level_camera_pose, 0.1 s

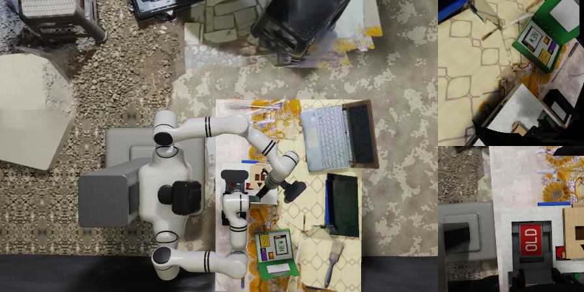R 52 1869 -236, 0 100 -3, 100 0 -4, 50. L 154 1876 -243, -20 87 -45, -70 -45 -55, 0. Camera 1998, -1 100 -3, 100 1 0
R513967191500600497600500496050 L538969189480587455430455445000

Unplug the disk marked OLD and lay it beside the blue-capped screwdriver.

R513968195500600498600500496056
